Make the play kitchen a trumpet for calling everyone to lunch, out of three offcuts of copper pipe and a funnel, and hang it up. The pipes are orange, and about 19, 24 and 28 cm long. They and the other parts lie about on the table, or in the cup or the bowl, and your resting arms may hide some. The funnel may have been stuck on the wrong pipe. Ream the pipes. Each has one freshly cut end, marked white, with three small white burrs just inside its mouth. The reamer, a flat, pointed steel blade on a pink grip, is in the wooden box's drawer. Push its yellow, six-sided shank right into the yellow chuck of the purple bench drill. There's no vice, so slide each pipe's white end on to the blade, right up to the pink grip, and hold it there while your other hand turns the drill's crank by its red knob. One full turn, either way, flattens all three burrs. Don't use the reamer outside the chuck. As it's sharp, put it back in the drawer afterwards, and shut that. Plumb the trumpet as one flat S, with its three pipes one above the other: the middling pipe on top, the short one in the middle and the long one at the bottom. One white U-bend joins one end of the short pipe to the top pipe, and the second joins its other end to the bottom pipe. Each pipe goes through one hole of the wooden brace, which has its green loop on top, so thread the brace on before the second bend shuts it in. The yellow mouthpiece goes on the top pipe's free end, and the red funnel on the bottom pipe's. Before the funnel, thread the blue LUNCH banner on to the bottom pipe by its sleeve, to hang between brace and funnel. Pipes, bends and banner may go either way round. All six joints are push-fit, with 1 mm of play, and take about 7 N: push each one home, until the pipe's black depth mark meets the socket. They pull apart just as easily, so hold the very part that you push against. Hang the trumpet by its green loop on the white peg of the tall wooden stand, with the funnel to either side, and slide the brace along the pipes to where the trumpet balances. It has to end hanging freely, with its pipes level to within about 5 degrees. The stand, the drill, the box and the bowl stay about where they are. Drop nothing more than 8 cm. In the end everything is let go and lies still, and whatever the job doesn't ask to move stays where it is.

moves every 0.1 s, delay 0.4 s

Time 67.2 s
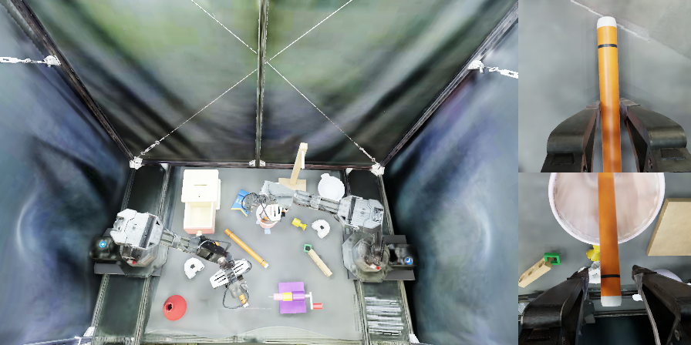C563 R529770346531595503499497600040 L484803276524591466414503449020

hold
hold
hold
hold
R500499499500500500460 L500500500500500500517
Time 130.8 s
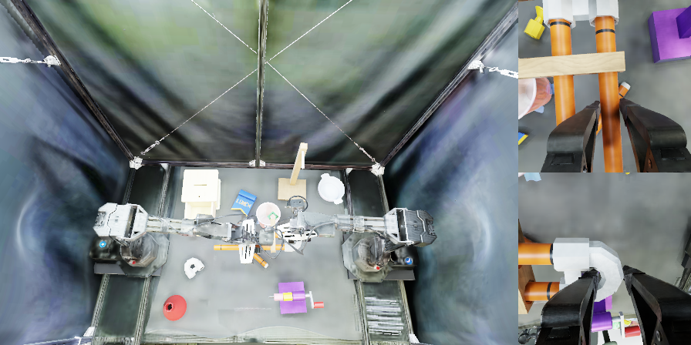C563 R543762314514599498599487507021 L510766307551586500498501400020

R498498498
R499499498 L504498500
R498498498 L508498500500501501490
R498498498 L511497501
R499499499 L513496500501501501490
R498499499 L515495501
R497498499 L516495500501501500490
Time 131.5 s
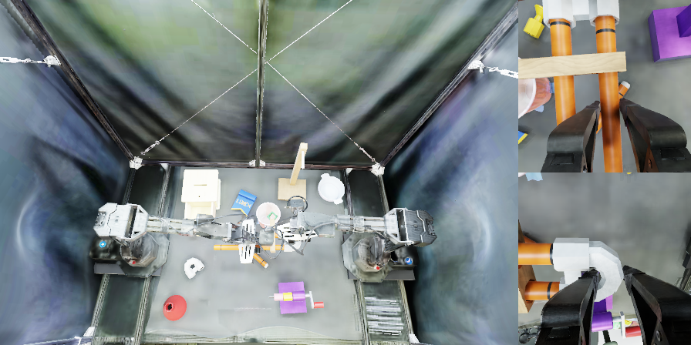C563 R543762314513599498599487508021 L511766307549587500498501400020

R497498499 L513494500
R496498499 L507493500
R495498499 L502492501500501497490
R495498499 L502492501500501496490
R495498499 L502492500500501496490
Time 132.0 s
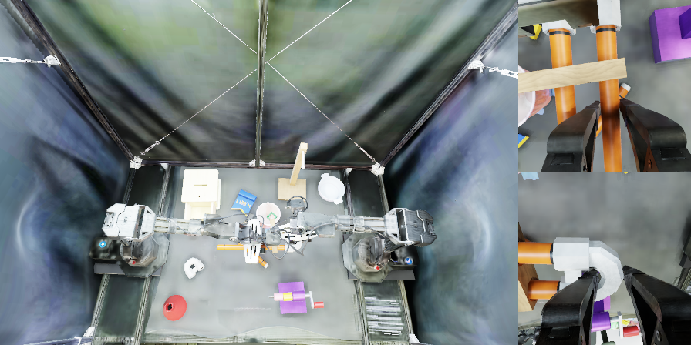C563 R544762314515599498599485508021 L513767307545589500497501400020

R495498499 L503492500501500496490
R495498499 L503492500501500496490
R495498499 L503491500501500496490
R494498499499500503490 L503491500501501496490
R495499498 L503491500500501496490
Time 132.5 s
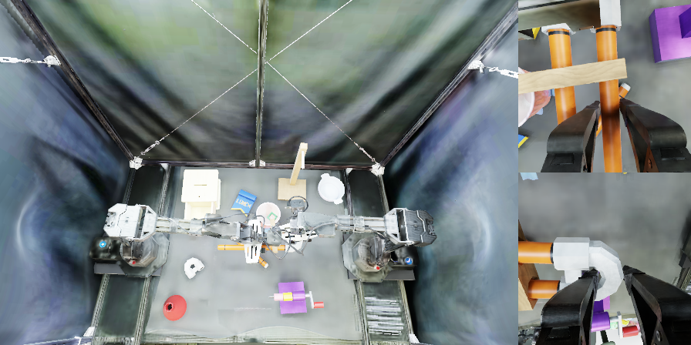C563 R544762314515599499599485508021 L513767307545589499497501400020

R495498498499500503490 L503491500500500496490
R495498499 L503491500501500496490
R495498499 L503491501501500496490
R495498499 L503491500501500496490
R495499499 L503491500501501496517
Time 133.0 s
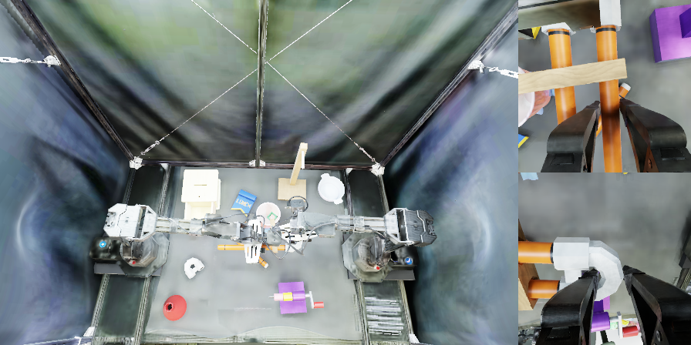C563 R544762314515599498599485508021 L513767307545589499497501400020

R495499499 L503491500500501496517
R495498499 L502491500500500497514
L499493500
R501498500 L499494499
L499496499
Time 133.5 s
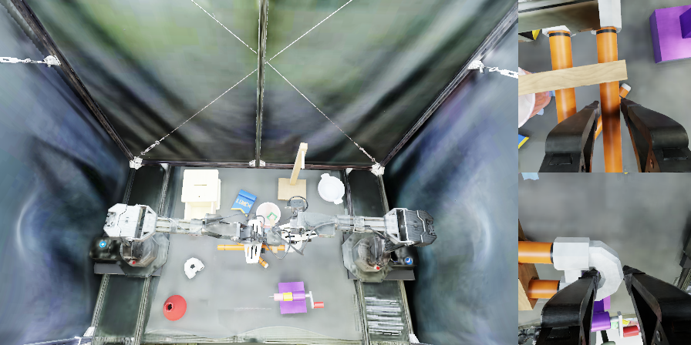C563 R542762313513599498599488508021 L514767307547588500497501400034

L499498499
L493488499
L487478500
L481471509500490501500
L478470519500480502500
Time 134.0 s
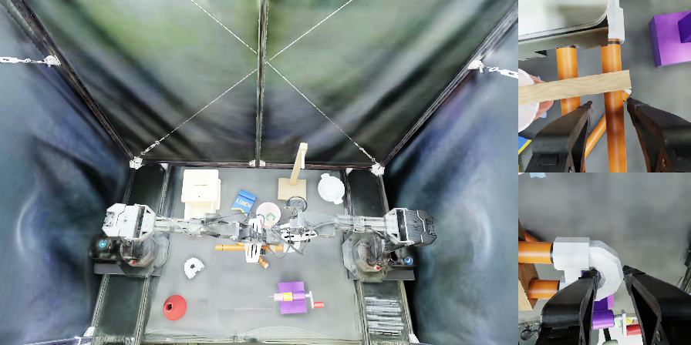C563 R542762313512599498599488508021 L514765308548588500497502400035

L479478536500466504500
L481485549500456505500
L484496558500450506500
L486501560500448506500
L488513558498447508500
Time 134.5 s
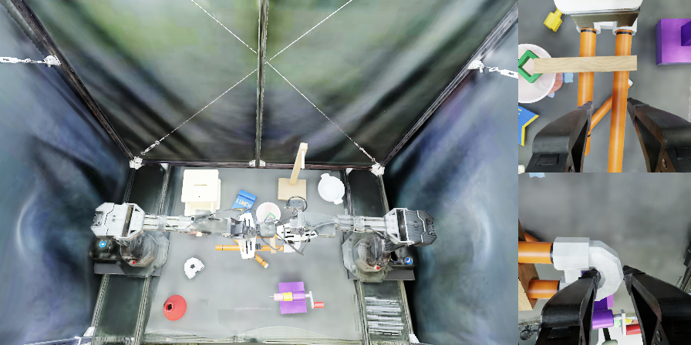C563 R542762313512599498599488508021 L507754313545589509521500402035

L489519554497447508500
R500496501507499501490 L491526551496447507500
R499492502514498501490 L492529548496446506500
R498485502525496502490 L493534547495446505500
R497480504533495503490 L494537545495446504500
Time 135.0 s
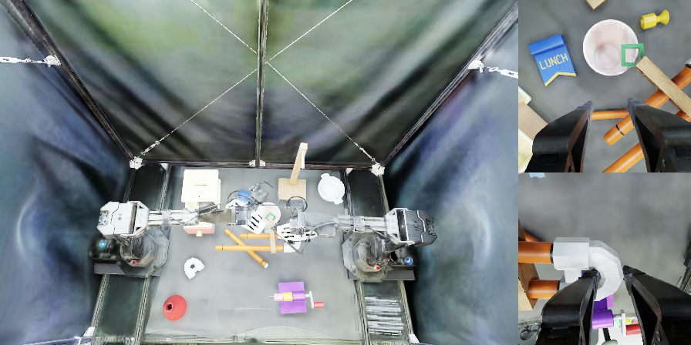C563 R542761314512599499599488508021 L500753340516593533590500457035

R497478506539494504490 L494544545494445503500
R497478508542493504490 L495547545493445502500
R499480510543493505490 L495549542494448501500
R501485511544494504490 L495550539494451500500
R504490511544494503490 L496547527496460500500
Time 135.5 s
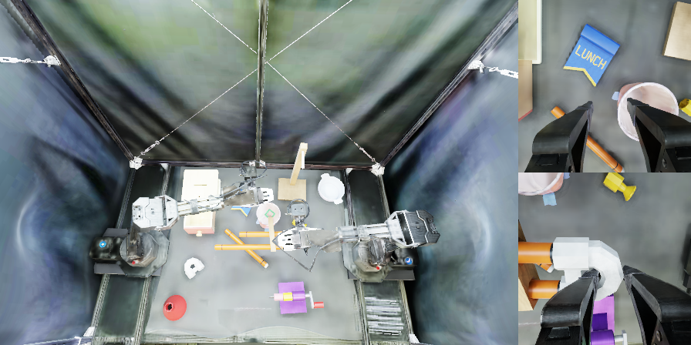C563 R541755314509593535599488508021 L498765358489596527594501533035

R505492511545494503490 L496544518496466500500
R506495510543495503490 L497536507497481501500
R507497509541495503490 L498530501498493501500
R506500507535495503490 L497520499
R506502506531496502490 L495515498499499503500
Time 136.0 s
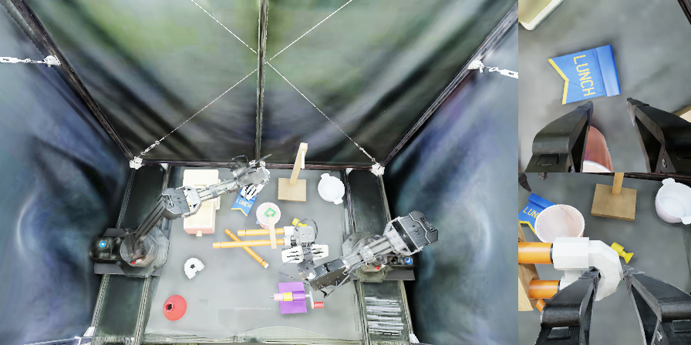C563 R542747317495550587599491510021 L496784373480598507546503589035

R504503504524497501490 L495511498499499504500
R504503503519498500490 L494512497498500504500
R503503502512498500490 L495510498499500503500
R502503502507499499490 L495509498499500503500
R502503502504500498490 L495508499499500503500
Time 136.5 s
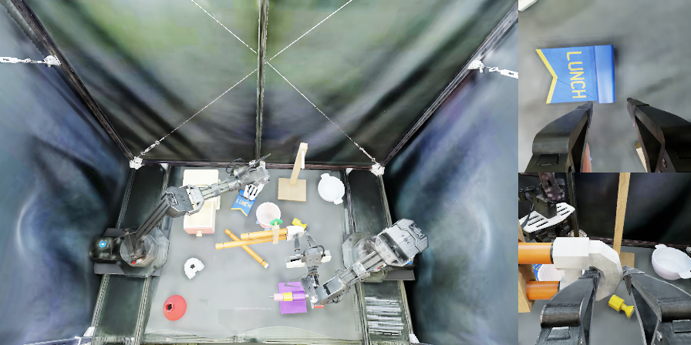C563 R543746319490511599599492511021 L497788374481598506542503591035

R502502502504500499490 L496505499
R503502502504500499490 L498503499
R503502502504500498490
R502502501
hold
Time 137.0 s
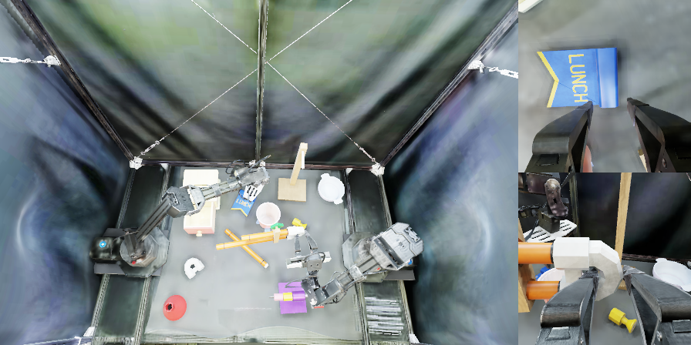C563 R544746319488504599599492512021 L496790374479598505542505591035

hold
hold
hold
hold
hold
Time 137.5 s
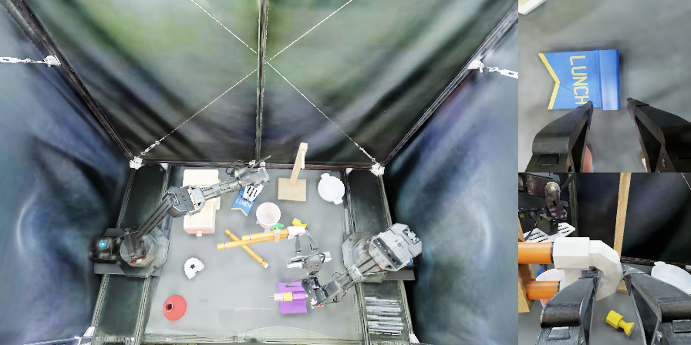C563 R544746320488501599599490512021 L495791374478597505542505591035

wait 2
L501512501499499499514
L502524502499499498514
L502528502500499498508
L501525502
L500515501
L500507501
L499502501
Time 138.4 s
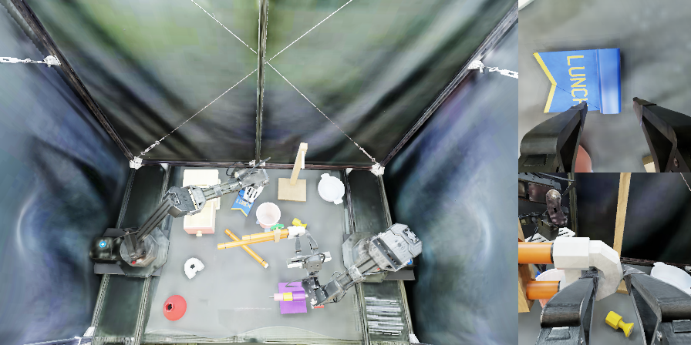C563 R544747320488501599599490512021 L496797374479598504542505591049

hold
hold
hold
hold
L500499502
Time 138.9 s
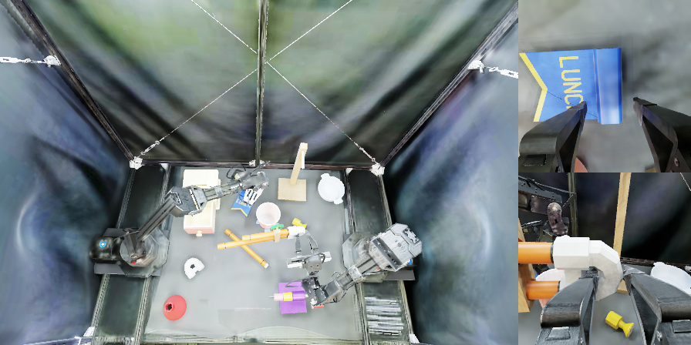C563 R544747320488501599599490512021 L496801374479598504542505591049

hold
hold
hold
hold
hold
L501499500500500499460
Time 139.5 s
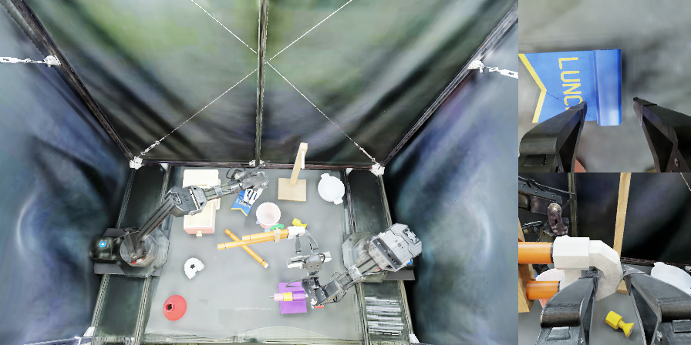C563 R544747320488501599599490512021 L496801374480598504541505591049

L501499500500500499460
L500499500500500500465
L499500500499500500473
L500499499500500500473
L500499500500500500473
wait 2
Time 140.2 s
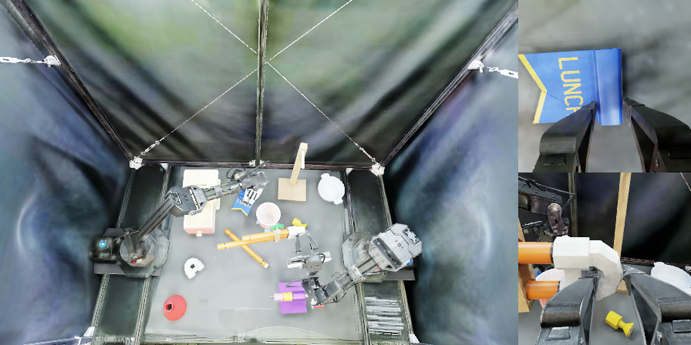C563 R544747320488501599599490512021 L496801374480598504541505591028

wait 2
L500485500
L500472500
L501449498499510489490
L503431496498521477490
L498422491498527469490
L492422485497529467490
L485428477496531465490
L481433471496531464490
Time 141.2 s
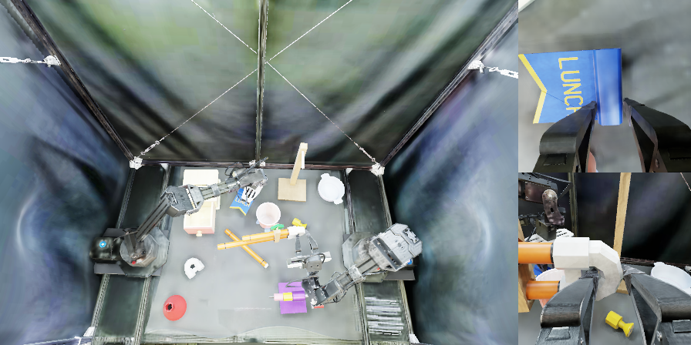C563 R544747320488501599599490512021 L496788372490599502552503585028

L475443466496530464490
L471450461495531464490
L466462456494531465490
L463469454493530465490
L459481447492530466490
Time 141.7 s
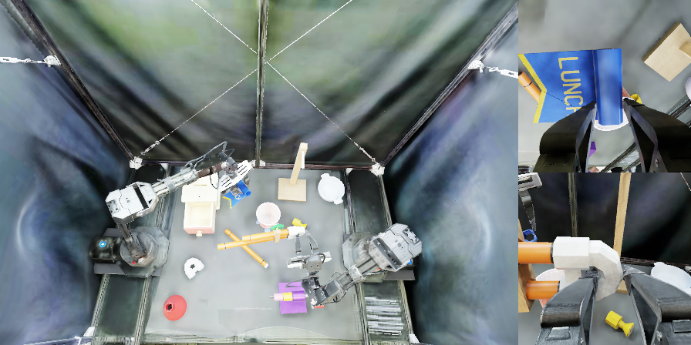C563 R544747320488501599599490512021 L487755361544589486582467546028

L456487444492531465490
L454496441492531466490
L452503440491531466490
L454511440491530468490
L454515440491530469490
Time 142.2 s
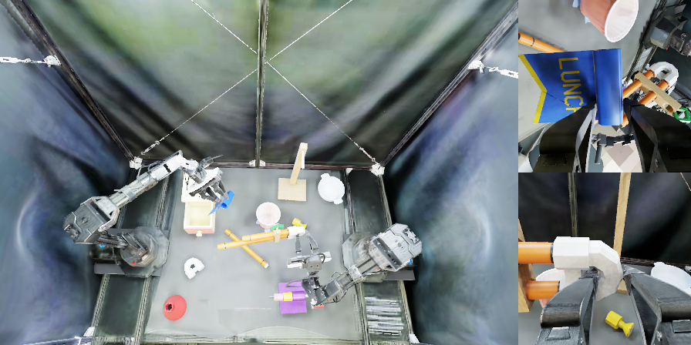C563 R544747320488501599599490512021 L470744341566560454571431512028

L462519445491530470490
L469522451491530470490
L491517467492524477490
L508512480492519483490
L519507492494511492490
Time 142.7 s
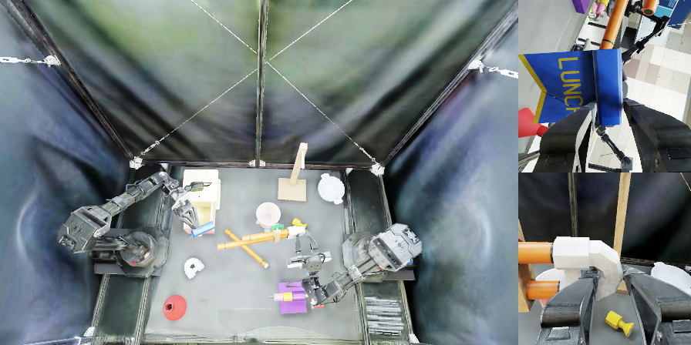C563 R544747320488501599599490512021 L449747314555524420528404491028

L524503500496505496490
L518501502498501499490
L511502502
L506502501
L505502501
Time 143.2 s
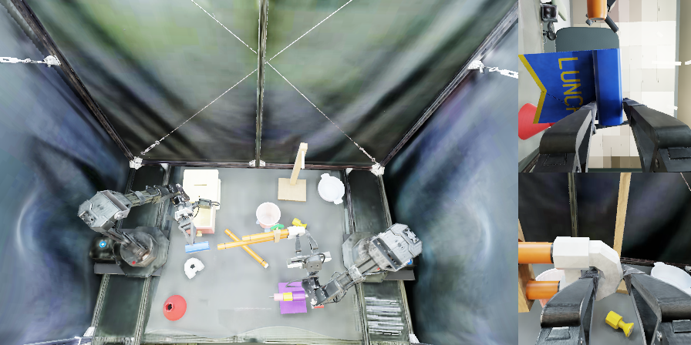C563 R544747320488501599599490512021 L449751305537507407503400493028

L504502501
L504502501
L503501500
L502501500
hold
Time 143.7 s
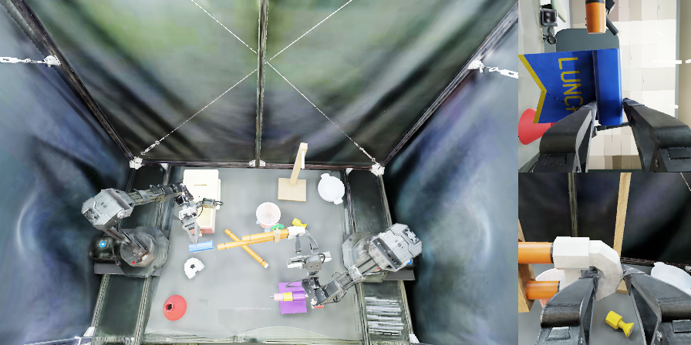C563 R544747320488501599599490512021 L451752305537507407503400493028

hold
hold
hold
L501501499500500498490
L502503498
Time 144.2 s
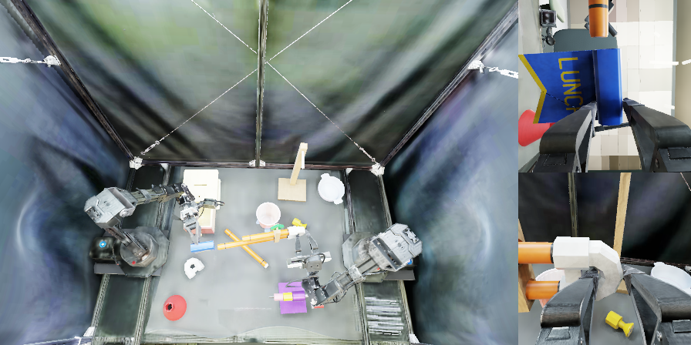C563 R544747320488501599599490512021 L452752305537506407503400495028

L502504497500500497490
L502505497
L501505497500499498490
L501505496500499498490
L501504497
L502503497
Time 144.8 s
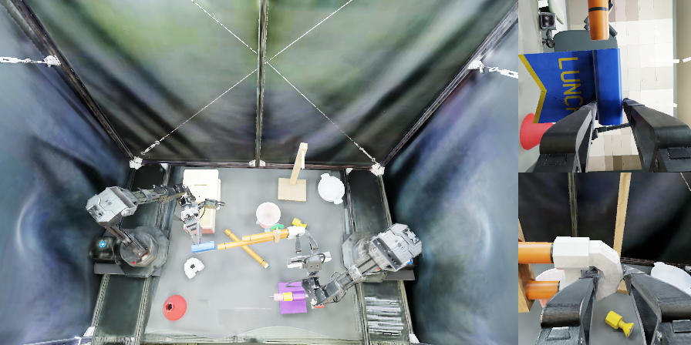C563 R544747320488501599599490512021 L453753305537505407499400494027

L503502498
L504501499
L504500500
L503500501
hold
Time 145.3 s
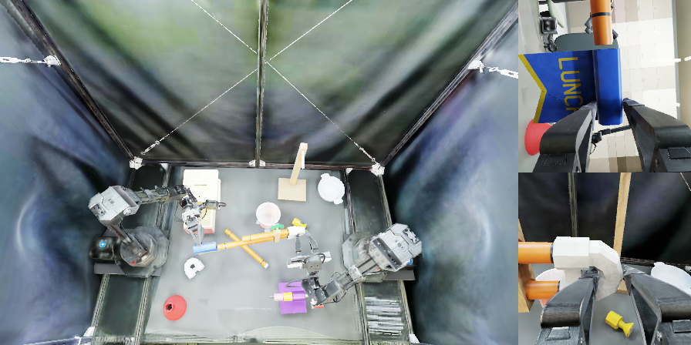C563 R544747320488501599599490512021 L454754304538505408497400494027

hold
hold
hold
L508500501
L516500502
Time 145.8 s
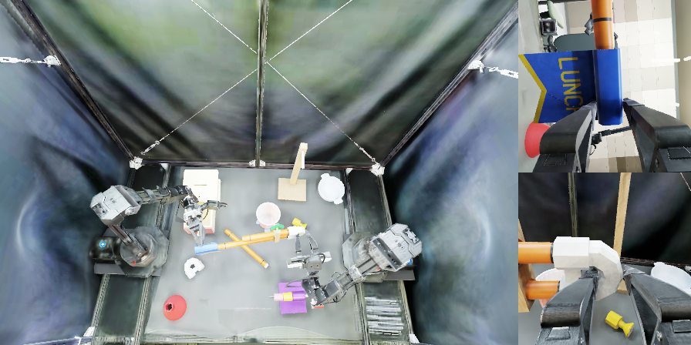C563 R544747320488501599599490512021 L456754304538505408497400494027

L520499503
L522499504
L522499504
L523499504
L522499504
L523499504500500501490
L523498504
